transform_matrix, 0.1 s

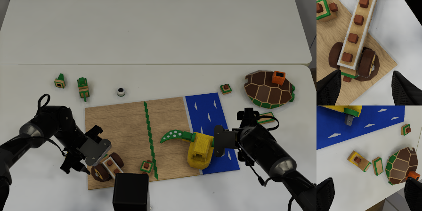R 310 -235 189, 58 -7 -81, 81 6 58, 75. L 238 172 124, 0 -28 -96, -83 53 -15, 55. Camera -239 -34 1082, 58 3 -82, 6 -100 0
right matrix: -0.009 0.813 0.582 0.310 0.996 0.061 -0.069 -0.235 -0.091 0.579 -0.810 0.189; gripper: 0.075
left matrix: -0.553 -0.833 -0.004 0.238 -0.799 0.531 -0.282 0.172 0.237 -0.153 -0.959 0.124; gripper: 0.055

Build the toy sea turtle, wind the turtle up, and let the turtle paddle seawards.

right matrix: 0.029 0.861 0.508 0.312 0.999 -0.035 0.002 -0.194 0.020 0.507 -0.862 0.177; gripper: 0.076
left matrix: -0.499 -0.861 0.094 0.221 -0.840 0.455 -0.296 0.199 0.212 -0.227 -0.951 0.131; gripper: 0.056
